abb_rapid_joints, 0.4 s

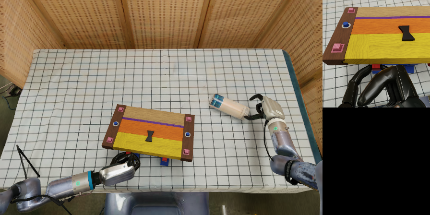R joints 49 -76 -13 -67 -32 47 22, 506 -399 92, 33 71 -62, 91 -41 1, 80, tips -28 85 126, -38 151 137, -40 85 90, -52 87 72, -66 87 59. L joints -32 -77 -8 -96 135 48 71, 306 93 154, 61 -8 -79, -16 -99 -1, 15, tips 14 98 106, 39 114 134, 33 85 81, 45 87 64, 61 89 53. Camera 204 -32 850, 37 1 -93, 1 -100 -1
T_ROB_R: MoveAbsJ [48.6,-76.2,-13.2,-67.3,-32.3,47.1,21.7], vmax, fine, tool0;
T_ROB_R: g_MoveTo 80.4;
T_ROB_R: Set_thumb [-27.9,85.4,126.3];
T_ROB_R: Set_index [-37.9,150.7,136.8];
T_ROB_R: Set_middle [-40.3,85.2,89.6];
T_ROB_R: Set_ring [-51.6,86.5,72.3];
T_ROB_R: Set_little [-66.0,87.0,59.2];
T_ROB_L: MoveAbsJ [-32.3,-77.2,-8.2,-95.8,135.1,48.1,70.7], vmax, fine, tool0;
T_ROB_L: g_MoveTo 15.5;
T_ROB_L: Set_thumb [14.0,97.6,105.6];
T_ROB_L: Set_index [38.8,113.7,133.8];
T_ROB_L: Set_middle [33.1,85.0,81.5];
T_ROB_L: Set_ring [44.6,86.8,64.1];
T_ROB_L: Set_little [60.6,88.6,53.3];

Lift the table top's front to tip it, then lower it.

T_ROB_R: g_MoveTo 87.0;
T_ROB_R: Set_thumb [-27.8,85.9,125.9];
T_ROB_R: Set_index [-38.1,150.0,136.9];
T_ROB_L: MoveAbsJ [-28.5,-84.6,-7.4,-87.9,138.1,52.0,75.6], vmax, fine, tool0;
T_ROB_L: g_MoveTo 0.0;
T_ROB_L: Set_thumb [14.1,97.5,106.0];
T_ROB_L: Set_index [38.8,113.4,133.7];
T_ROB_L: Set_ring [44.5,86.8,64.0];
